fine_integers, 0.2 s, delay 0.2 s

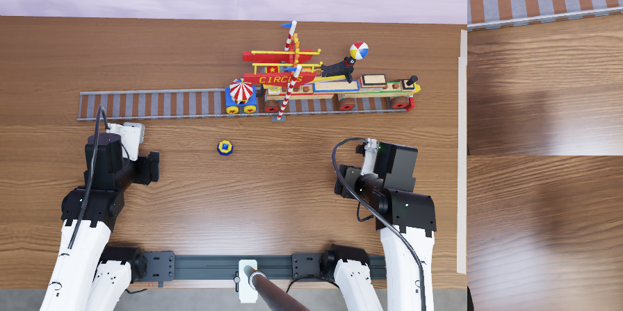R 205 -282 168, 42 -6 -91, -16 -99 -1, 70. L 263 224 160, 62 -11 -78, -13 -99 4, 79. Camera 40 21 912, 28 -2 -96, 0 -100 2
20489,-28180,16841,30295,-2480,6682,6997,26272,22392,15956,28850,-1604,10103,7918

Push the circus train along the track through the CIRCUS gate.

20502,-28165,16839,30312,-2500,6664,6966,22273,26508,16373,30292,1140,7661,7940
